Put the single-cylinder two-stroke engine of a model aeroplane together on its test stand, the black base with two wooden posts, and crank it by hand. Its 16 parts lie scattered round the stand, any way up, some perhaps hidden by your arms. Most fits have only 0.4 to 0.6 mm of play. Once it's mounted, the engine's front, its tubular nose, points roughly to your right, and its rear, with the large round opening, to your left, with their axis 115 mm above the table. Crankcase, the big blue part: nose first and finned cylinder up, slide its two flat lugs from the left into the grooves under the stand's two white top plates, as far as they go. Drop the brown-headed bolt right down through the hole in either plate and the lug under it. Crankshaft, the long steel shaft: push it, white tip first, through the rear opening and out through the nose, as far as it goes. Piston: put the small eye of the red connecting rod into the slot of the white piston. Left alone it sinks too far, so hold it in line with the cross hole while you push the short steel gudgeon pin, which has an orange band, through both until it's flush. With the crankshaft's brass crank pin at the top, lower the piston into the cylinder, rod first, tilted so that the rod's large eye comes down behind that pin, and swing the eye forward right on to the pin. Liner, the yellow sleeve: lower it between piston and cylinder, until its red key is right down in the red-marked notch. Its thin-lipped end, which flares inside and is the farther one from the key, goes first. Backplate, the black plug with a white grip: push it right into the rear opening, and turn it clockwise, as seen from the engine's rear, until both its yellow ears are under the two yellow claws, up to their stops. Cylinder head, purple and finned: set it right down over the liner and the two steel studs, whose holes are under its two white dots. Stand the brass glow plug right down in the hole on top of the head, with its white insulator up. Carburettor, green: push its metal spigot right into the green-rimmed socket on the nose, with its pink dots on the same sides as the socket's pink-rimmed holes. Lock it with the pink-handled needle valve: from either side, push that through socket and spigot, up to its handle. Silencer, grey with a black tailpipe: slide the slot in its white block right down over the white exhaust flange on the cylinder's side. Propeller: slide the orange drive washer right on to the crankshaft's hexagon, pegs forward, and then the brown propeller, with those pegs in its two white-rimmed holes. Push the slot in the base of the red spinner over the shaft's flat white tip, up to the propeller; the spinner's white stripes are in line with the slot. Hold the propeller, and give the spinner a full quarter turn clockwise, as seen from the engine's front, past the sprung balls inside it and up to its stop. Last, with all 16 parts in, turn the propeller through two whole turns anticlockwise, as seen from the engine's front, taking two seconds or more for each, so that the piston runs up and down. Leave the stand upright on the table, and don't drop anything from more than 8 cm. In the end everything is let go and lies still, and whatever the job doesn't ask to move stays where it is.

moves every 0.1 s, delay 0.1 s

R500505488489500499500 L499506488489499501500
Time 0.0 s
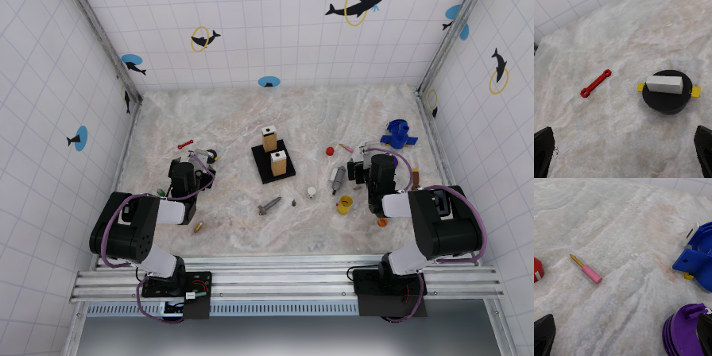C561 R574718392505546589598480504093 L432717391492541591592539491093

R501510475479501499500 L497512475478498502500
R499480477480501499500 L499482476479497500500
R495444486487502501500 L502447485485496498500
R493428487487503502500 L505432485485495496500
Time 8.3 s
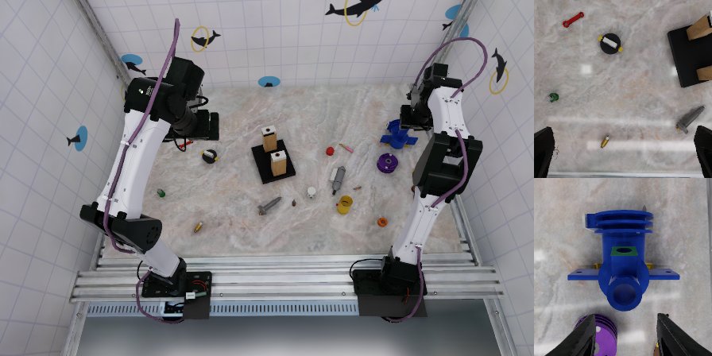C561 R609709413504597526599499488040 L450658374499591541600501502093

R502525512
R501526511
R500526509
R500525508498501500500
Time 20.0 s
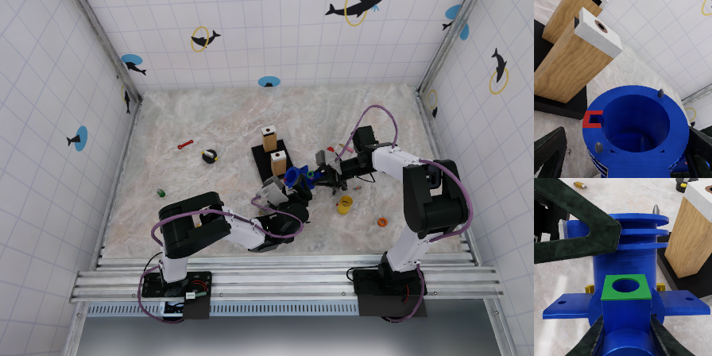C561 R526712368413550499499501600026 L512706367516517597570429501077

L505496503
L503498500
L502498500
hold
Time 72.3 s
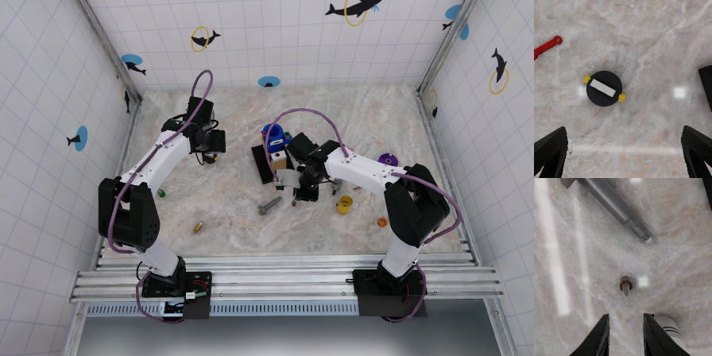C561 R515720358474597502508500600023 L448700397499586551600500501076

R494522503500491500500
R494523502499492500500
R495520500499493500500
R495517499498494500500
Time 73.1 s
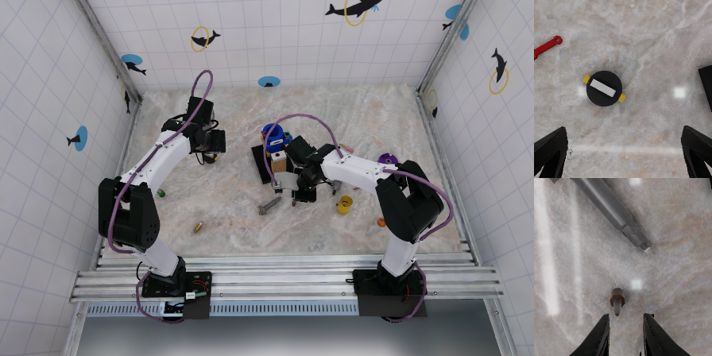C561 R513725359474596503502497600023 L448700397499586551600500501076

R497515496497497499500
R497512496497497499500
R497511495497497499500
R497511495497497499500
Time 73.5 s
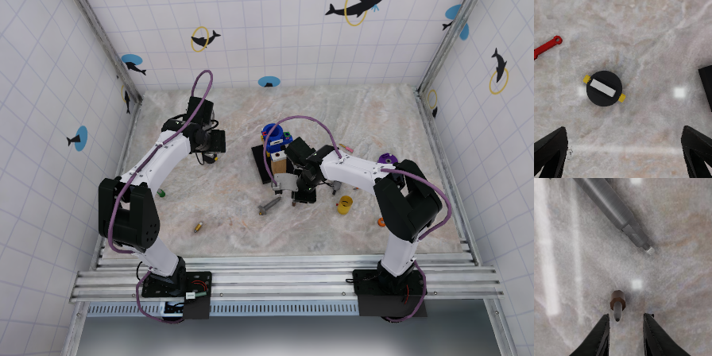C561 R513726359474596503502497600023 L448700397499586551600500501076

R498511495497497499500
R498510496497497499500
R499506497498498500500
R498502498
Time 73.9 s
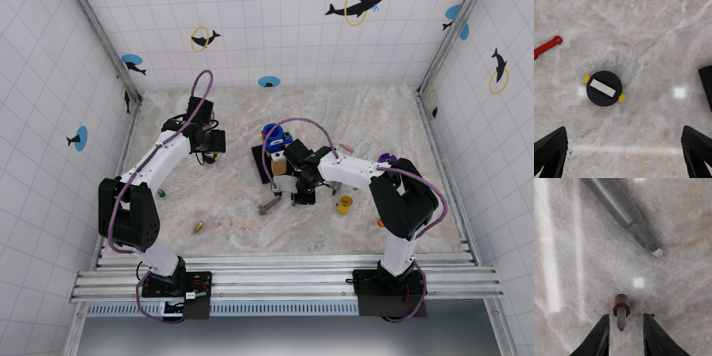C561 R513729358475597501500499600023 L448700397499586551600500501076

R498499498
R499499499
R499500499
hold
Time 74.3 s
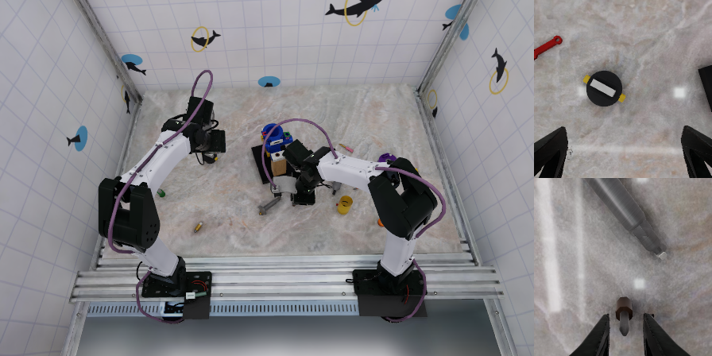C561 R513729358475597500499500600023 L448700397499586551600500501076

hold
R500500500500500500494
R501500500500500500494
R500500500500500500489
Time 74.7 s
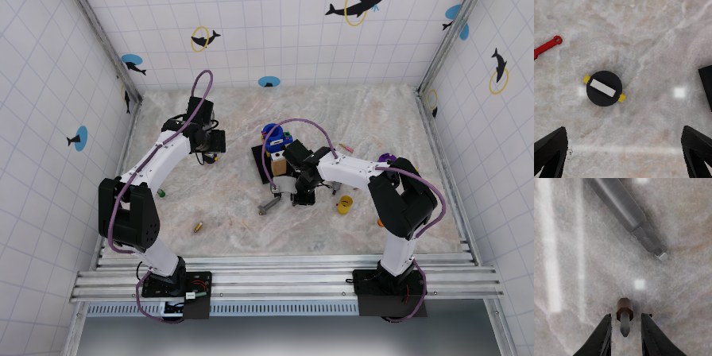C561 R513729358474597500499500600019 L448700397499586551600500501076

R501500500500500500491
R500499500500500500493
R500499500500500500495
R500499500500500500495
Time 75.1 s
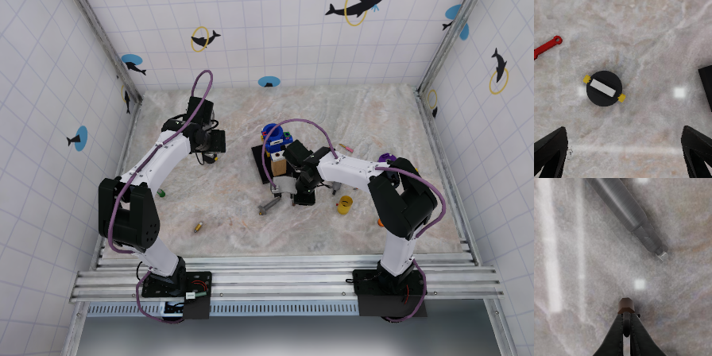C561 R513729358474597500499500600005 L448700397499586551600500501075

hold
hold
hold
R500499500500500500504
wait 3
R500482501
R500464501
R499465501
R500471501
R503482497
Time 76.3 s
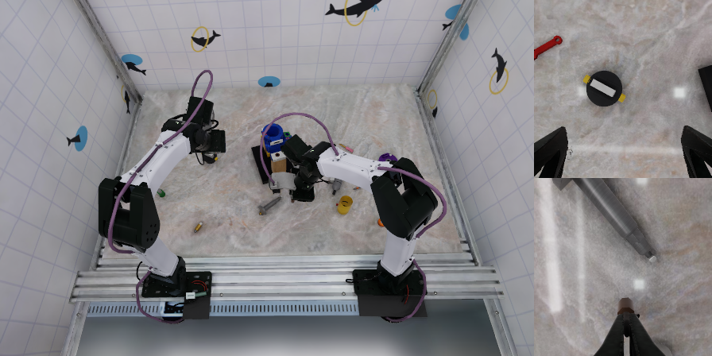C561 R512724359474597500499500600005 L448700397499586551600500501075

R503486497
R501486499
R500486500
R499487502
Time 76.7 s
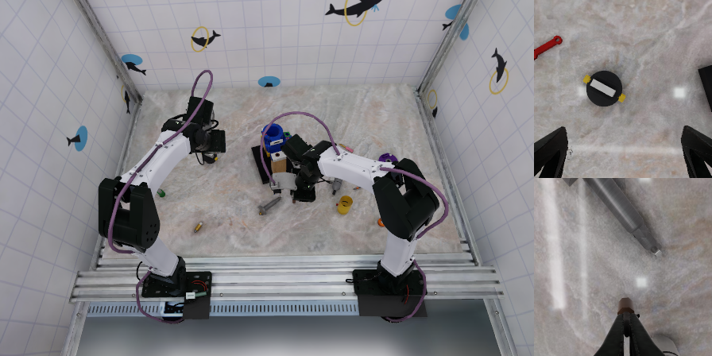C561 R513723358475597498499502600005 L448700397499586551600500501075

R499490502
R499495501
hold
hold
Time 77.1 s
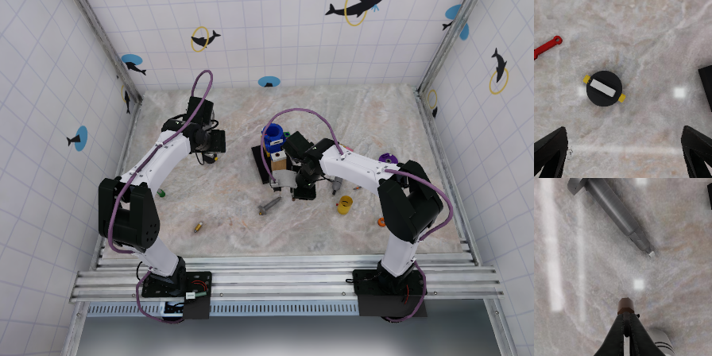C561 R512720358474597500499500600005 L448700397499586551600500501075

hold
hold
L507509492494502492500
L514518484488503484500
L517529474480501475488
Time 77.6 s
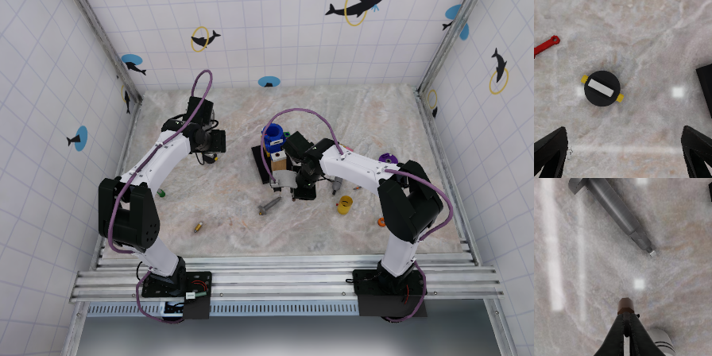C561 R512720358474597500499500600005 L449700397503586550600497500075

L518539464472500469488
L519544454465498464484
L522546448460497461490
L525537446459495458486
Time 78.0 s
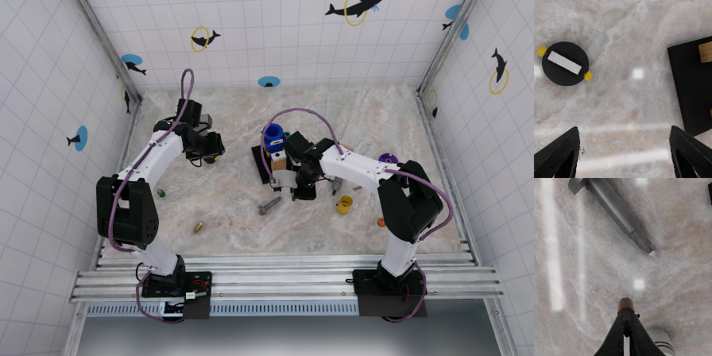C561 R512720358474597500499500600005 L452706391528589536595469504057

L526525447460494456490
L525511451461491454486
L524501456462490453491
L520494462463489455487
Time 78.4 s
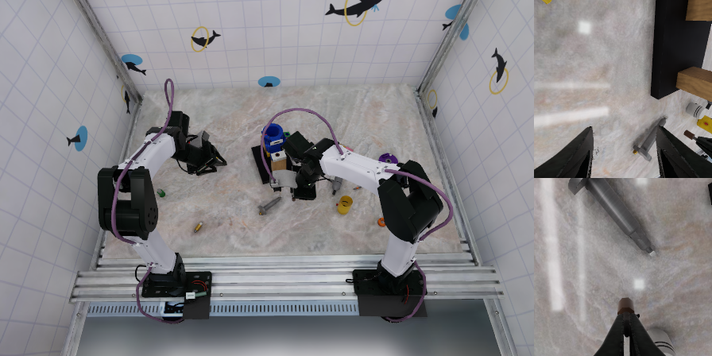C561 R512720358474597500499500600005 L456712382560579515575438523040

L516490467465488457491
L511490473469489464491
L508491477473491470495
L508494481479494479500
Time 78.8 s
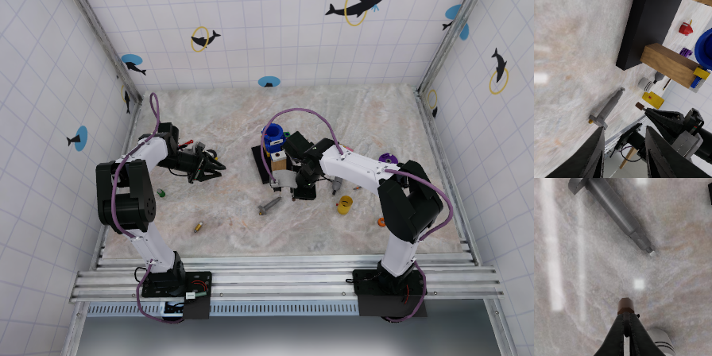C561 R512720358474597500499500600005 L458710377583556508547424545026

L507498482482496485500
L507500483484498490500
L505501485486499492500
L504503485486499493500
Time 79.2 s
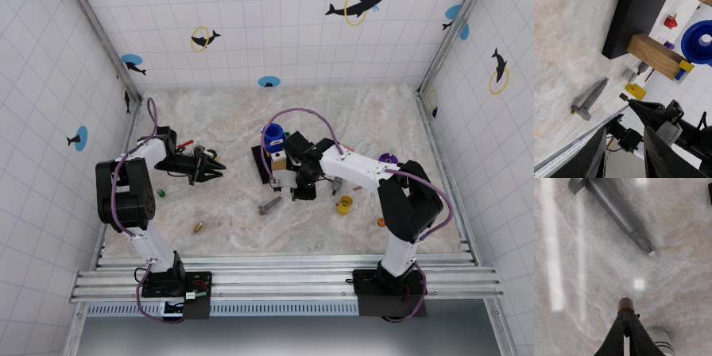C561 R512720358474597500499500600005 L459708376587548508538422550025

L504503485487499493500
L503504486488499495500
L502502489490499497500
L501500493494499498500
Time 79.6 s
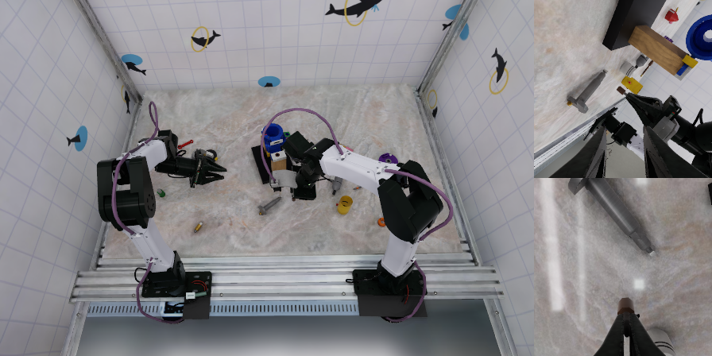C561 R512720358474597500499500600005 L460709374589544505534425556025

L500500496497500499500
hold
hold
hold
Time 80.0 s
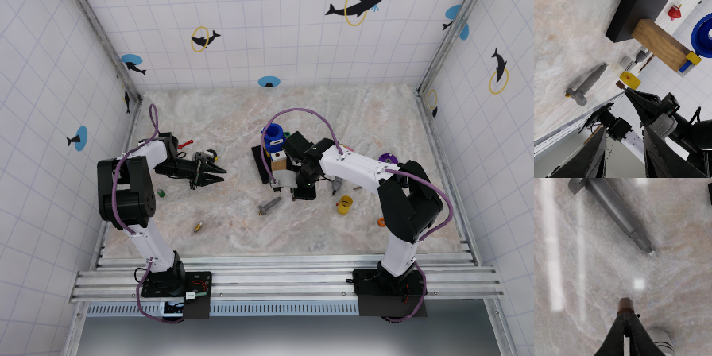C561 R512720358474597500499500600005 L461709372590543503533427560025

hold
hold
R483497516511494507500
R465493531523488514500
R451489537534480518500
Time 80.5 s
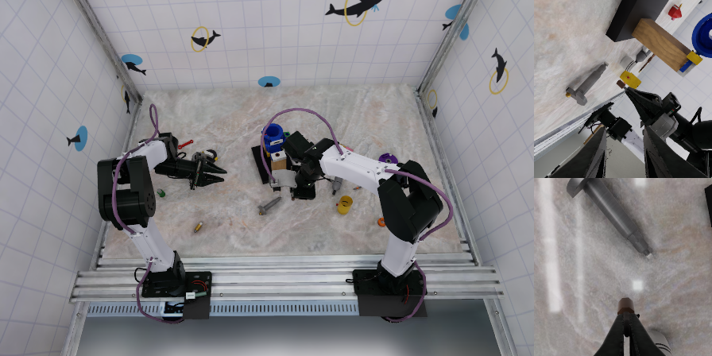C561 R510720360472596503497496600005 L461709372590543503533427560025

R446489535540476520500
R447484528544475519500
R447474527548475520500
R448458524552477522500
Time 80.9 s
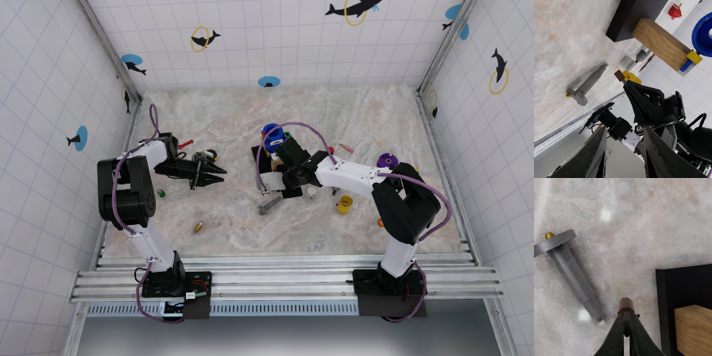C561 R495720365452585521477465591005 L461709372590543503533426559025

R450446521555478523500
R456434515556482525500
R460425511557484527500
R465442509552488525500
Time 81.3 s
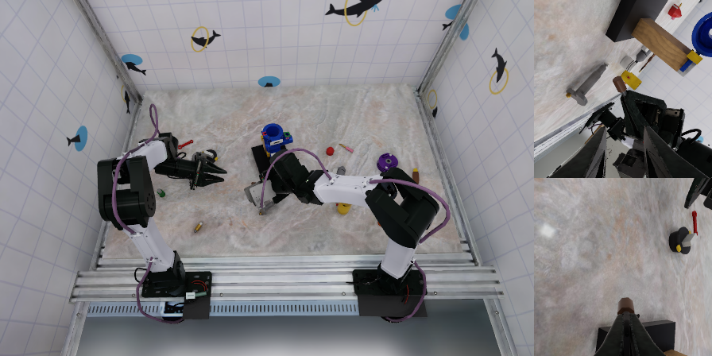C561 R481714366430562536467427560005 L461709372590543503533426559025

R469459509548491522500
R478490508536494515500
R487519506525497507500
R497514505517500504500
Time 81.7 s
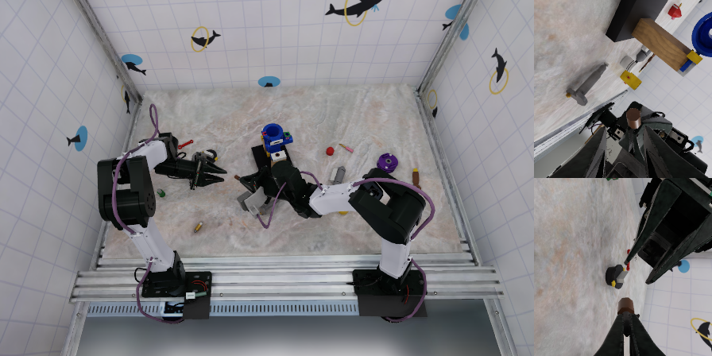C561 R471709367416534543475406525005 L461709372590543503533426559025

R500498504513502505500
R501485505510503506500
R503486505508503506500
R504492505506504504500
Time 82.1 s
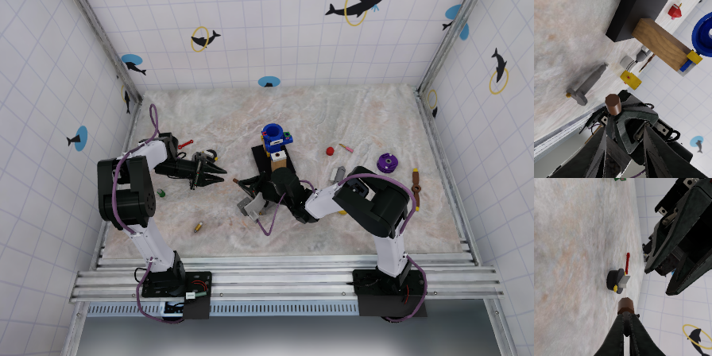C561 R470713367414529543476404517005 L461709372590543503533426559025

R505494504505504503500
R505496504503503502500
R503498503502502502500
R501498502
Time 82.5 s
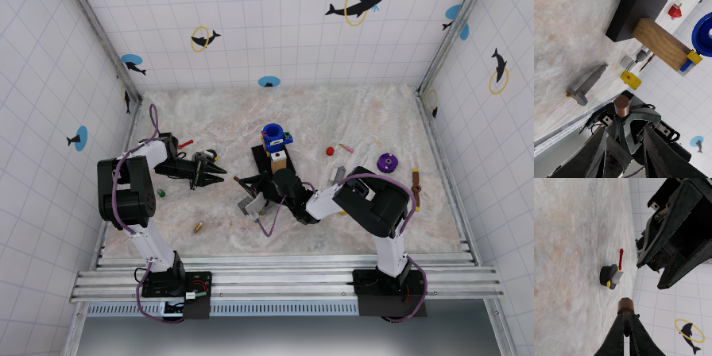C561 R470711367415526546478403514005 L461709372590543503533426559025

hold
R501502501
R501504500
R501504500
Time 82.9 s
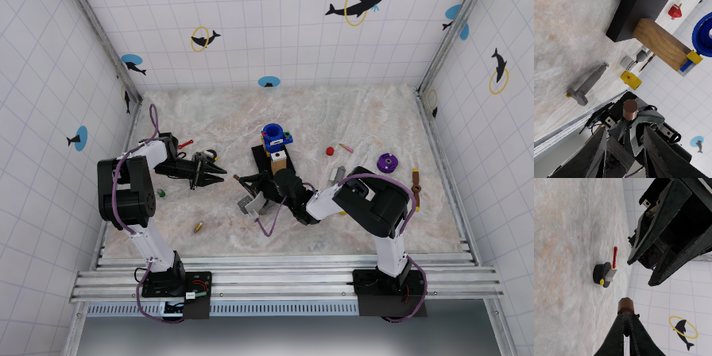C561 R470710368415523547480403512005 L460709372590543503533426559025

R501503499
hold
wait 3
L508502503502499499500
L514505504503499498500
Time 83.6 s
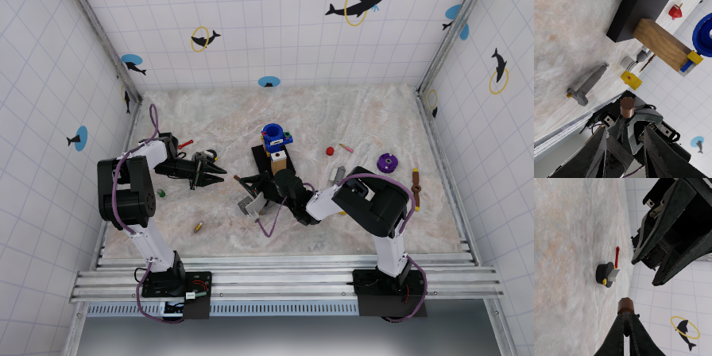C561 R471711368415524547480403512005 L460709372590543503533426559025

L519507503503499497500
L521506500502500497500
L519501500503499496500
L516498501503499496500
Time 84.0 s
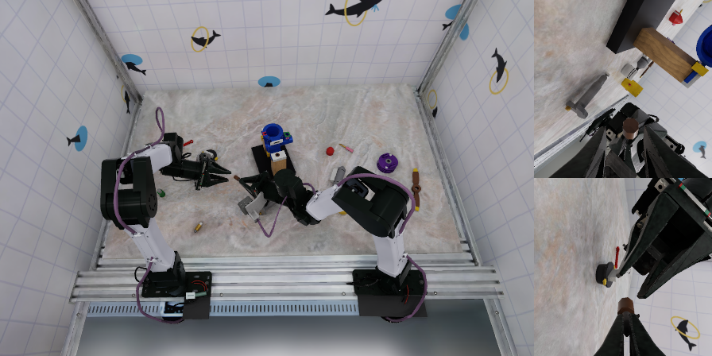C561 R471711368415524547480403512005 L464713374590544505533425558025

L514496499502499496500
L513493498503500496500
L513493495502501496500
L513493493501501496500
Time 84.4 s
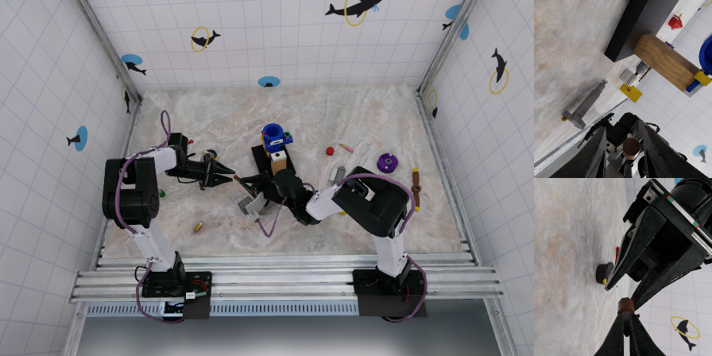C561 R471711368415524547480403512005 L466715375590543506532425558025

L512492493501501496500
L510492493501501496500
L508490493502501496500
L507490493502501496500
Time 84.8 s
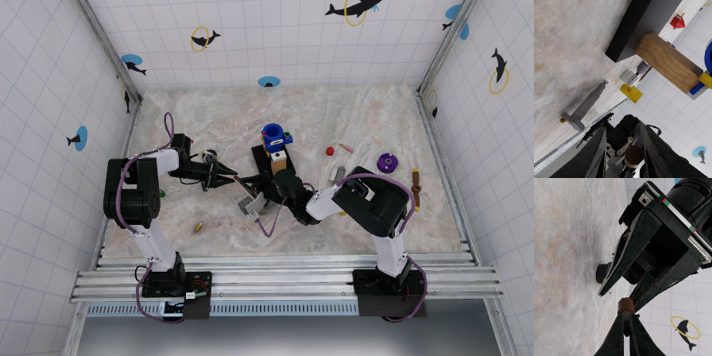C561 R471711368415524547480403513005 L468716375590543506532426559025

L507490493502501497500
L507489493502501497500
L506489494502501497500
L503492497501501497500
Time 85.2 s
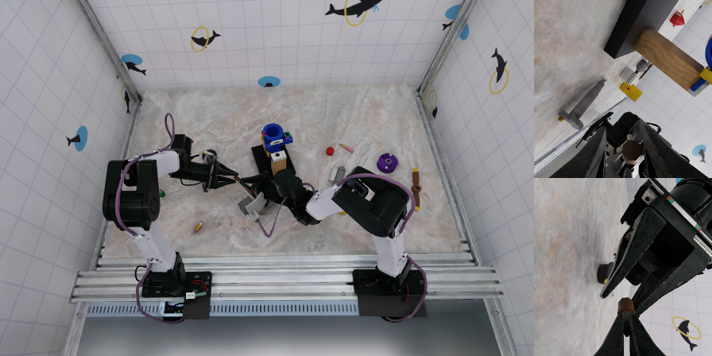C561 R471711368415524547479403513005 L469715374590542506531425558025

L501497499
hold
hold
hold
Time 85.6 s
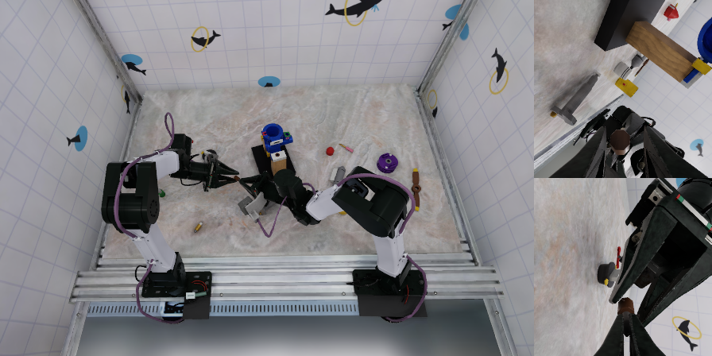C561 R471711367415524547479403513005 L470713373591540506530424557025

L500502500
hold
L500502500
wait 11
L500501500500500500494
L500501500500500500494
L500501500500500500488
L500501500500500500490
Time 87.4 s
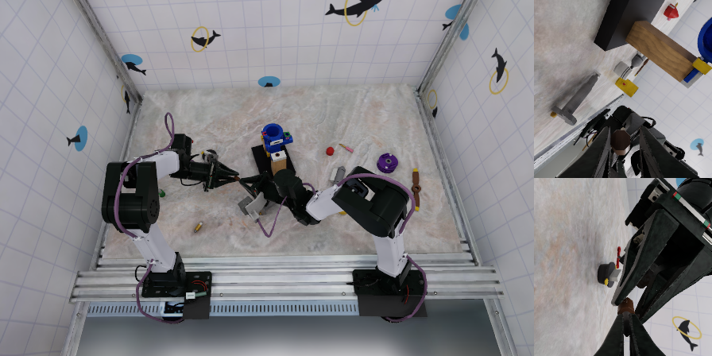C561 R471711368415524547479403513005 L470713373591540506530423557017

L500500500500500500492
L500499500500500500494
L500499500500500500495
L500499500500500500495
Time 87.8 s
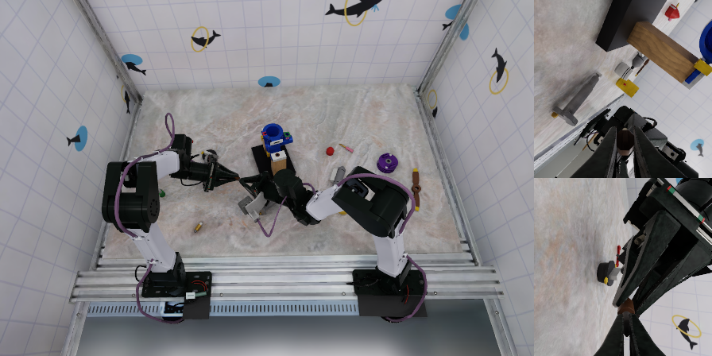C561 R471711368415524547479403513005 L470713373591540506530424557011

L500499500500500500504
hold
hold
hold
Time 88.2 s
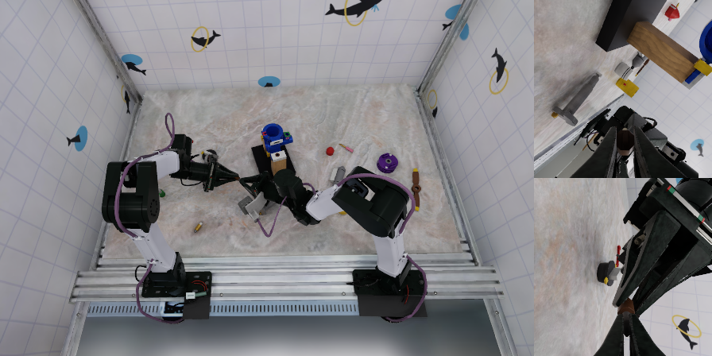C561 R471711368415524547479403513005 L470713373591540506530424557011

R499500499500500500514
R499500500500500500511
R499500500500500500507
hold
hold
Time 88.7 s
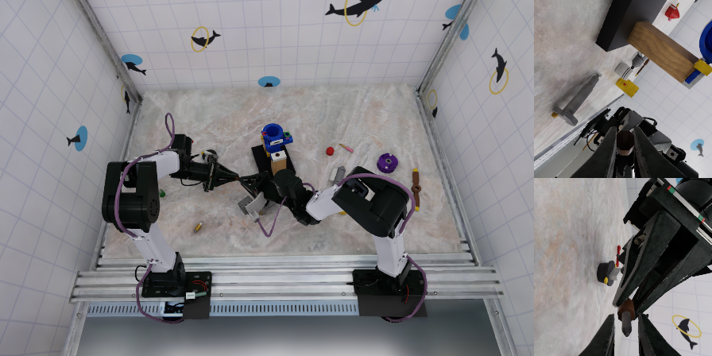C561 R471711368415524547479403513016 L470713373591540506530424557011

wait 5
R506498497
R510496494
R514494492
R511491495
R509492496
R508495496
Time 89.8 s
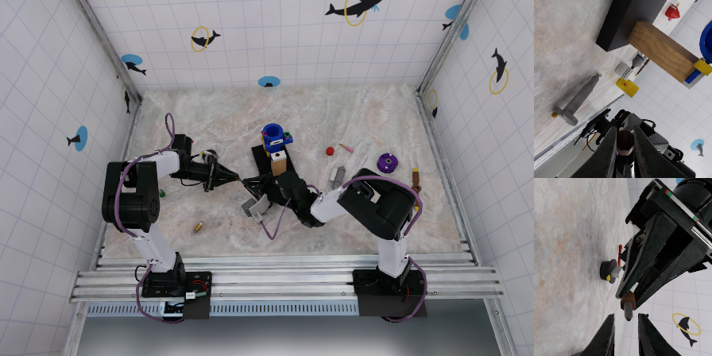C561 R474710366415525547479403513016 L470713373591540506530424557011

R510497495
R510495495
R510493496
R509492497
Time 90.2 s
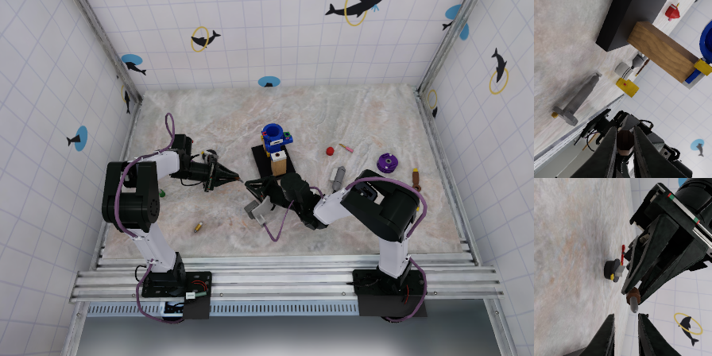C561 R476711364416526547478404514016 L470713373591540506530424557011

R507492499
R505493501
R504493502
R504493502
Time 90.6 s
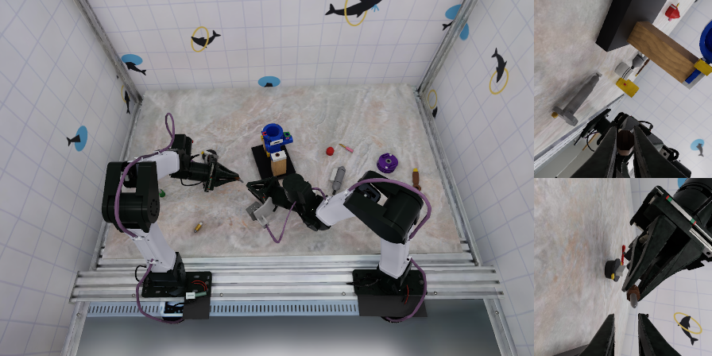C561 R477711363415526546478404514016 L470713373591540506530424557011

R504493502
R504493502
R503494502
R502495503
R501496502
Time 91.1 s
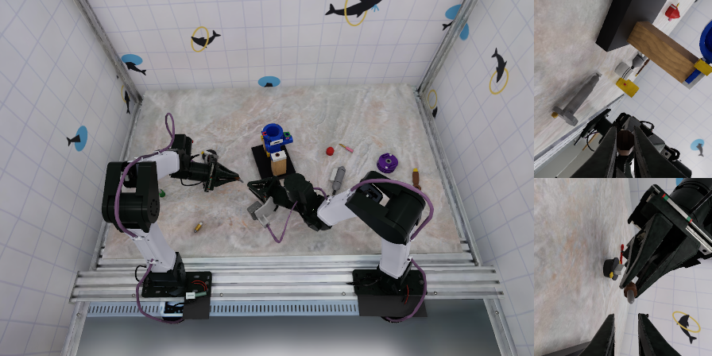C561 R478710363415526547478403514016 L470713373591540506530424557011

R500496501
R500497500
R500498500
hold
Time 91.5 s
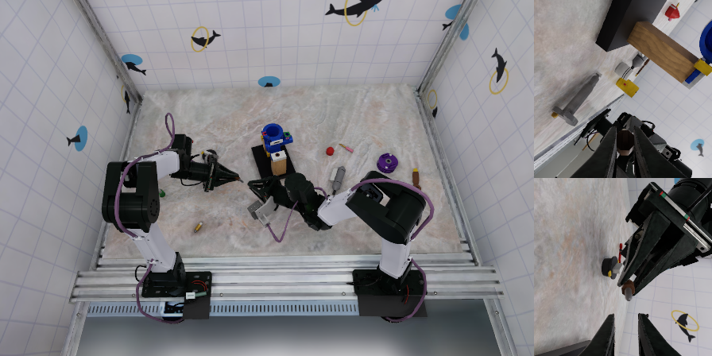C561 R478709363415525547479403514016 L470713373591540506530424557011

hold
hold
hold
hold
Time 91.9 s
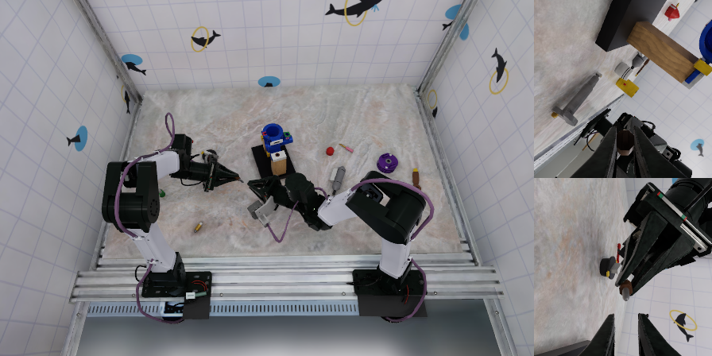C561 R478709363415524547480403513016 L470713373591540506530424557011

R509499502490499504500 L501498504508505501500
R518497504480498508500 L502495508516509503500
R537492509469499514500 L504489521528515504500
R549490509460500518500 L507488529535518505500
R559492505452500521500 L509489534540521506500
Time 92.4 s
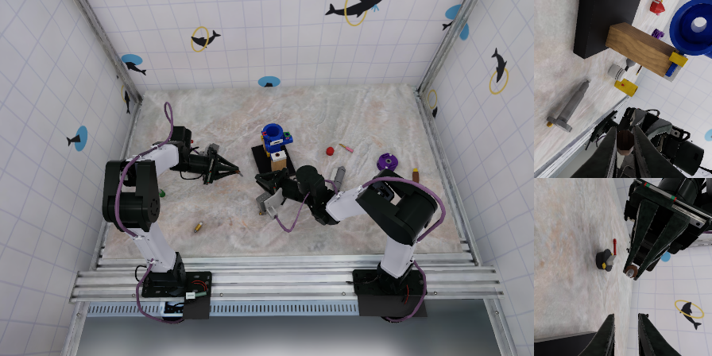C561 R486704368413521545490404527016 L471707379591540506535414538011

R562492499447499523500 L509490534542523507500
R553495504444498525500 L509490533543523508500
R543498511442497526500 L509491532544524508500
R528504529442496526500 L510492527544524508500
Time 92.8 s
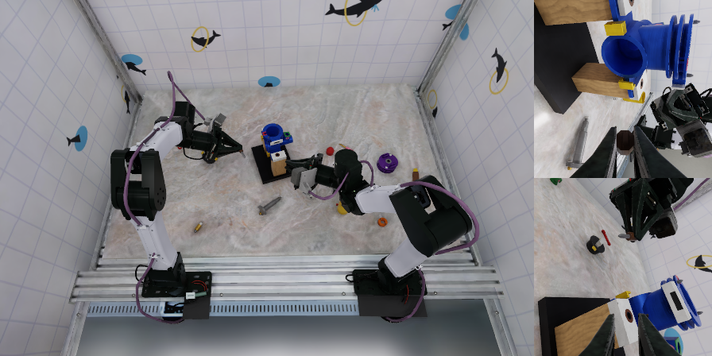C561 R508697375411516543516423562016 L474696392591541506541410488011

R519505546442495525500 L511493526544525508500
R516511557447496523500 L511495523544525508500
R518518557451496520500 L511495522544525508500
R516521542460496515500 L510497518544525508500
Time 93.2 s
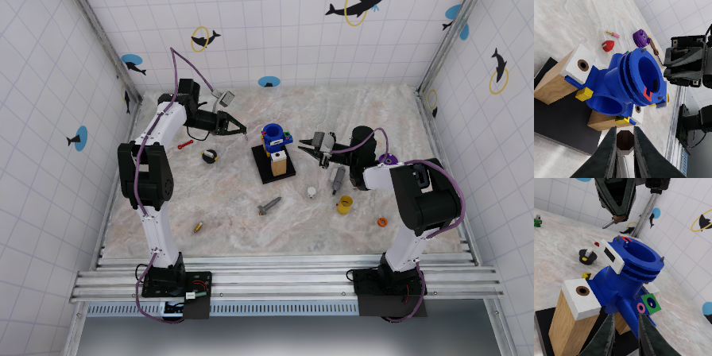C561 R518694392408511538532463587016 L478687402591542505536431438011

R512520532468496511500 L510497517543525508500
R505517516477497507500 L511497518543524508500
R500516507483497504500 L513497520544523508500
R498518502486498502500 L518502520538518507500
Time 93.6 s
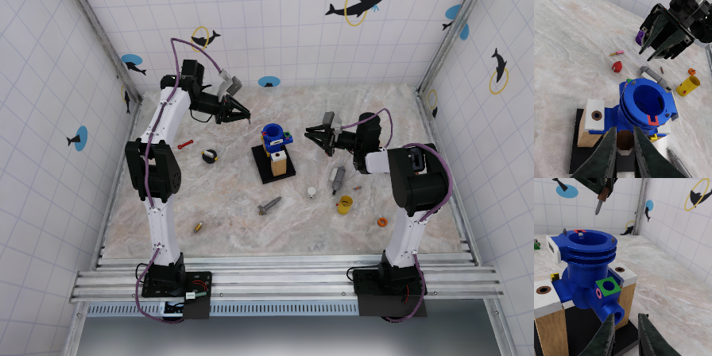C561 R523695402407509534533487593016 L482677408590544505519472406011

R498518503489498501500 L522507521533514506500
R498518504490499500500 L528523514519509505500
R498518505491499500500 L532534511510505505500
R499516504492500500500 L527541510504502504500
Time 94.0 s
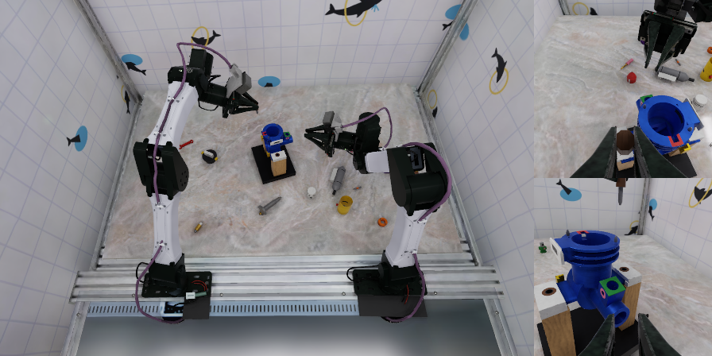C561 R522696402406509532532492594016 L490674410589545505504502400011

R499510502494500500500 L519545510501500504500
R499504501496500500500 L508540512500498503500
R499501501 L502534513501497502500
R500500500 L500533511500497502500
